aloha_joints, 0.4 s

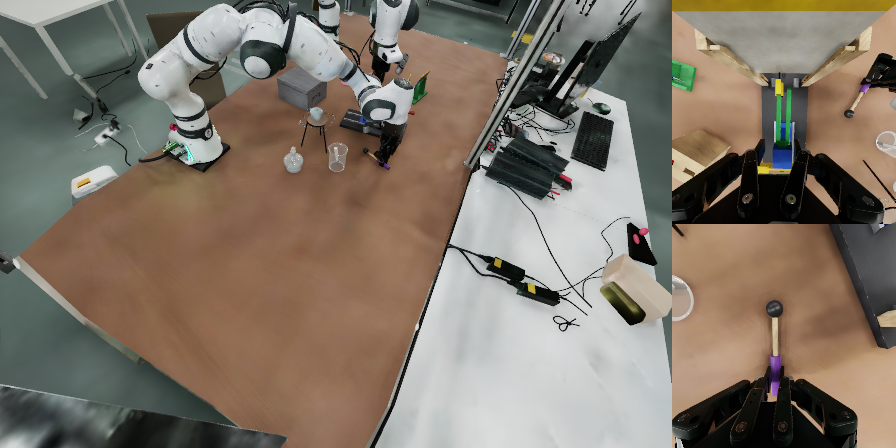R joints 14 55 16 -78 -18 131 -125, 657 -198 15, 0 0 -100, 32 95 0, 16. L joints -22 41 -31 -86 24 120 -67, 501 25 155, 2 0 -100, 15 -99 0, 50. Camera 860 -1147 876, -22 54 -81, 89 46 7
[-0.387, 0.708, -0.544, -1.498, 0.421, 2.093, -1.166, 0.56, 0.236, 0.954, 0.288, -1.361, -0.317, 2.286, -2.185, 0.18]

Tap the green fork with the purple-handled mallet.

[-0.218, 0.531, -0.645, -1.698, 0.283, 2.209, -1.050, 0.47, 0.236, 0.953, 0.288, -1.356, -0.316, 2.281, -2.191, 0.00]
